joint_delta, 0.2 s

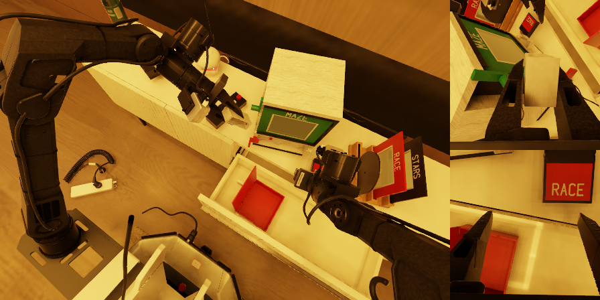R joints 26 107 -71 -5 -15 5, 452 -157 330, 53 12 -84, 20 -98 -1, 76. L joints -20 100 -99 33 -45 113, 412 88 497, 8 -87 -49, -61 35 -71, 22. Camera 183 -33 919, 32 21 -92, 54 -84 0

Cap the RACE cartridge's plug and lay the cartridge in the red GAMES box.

R471531360650513499501 L500500500500500500478
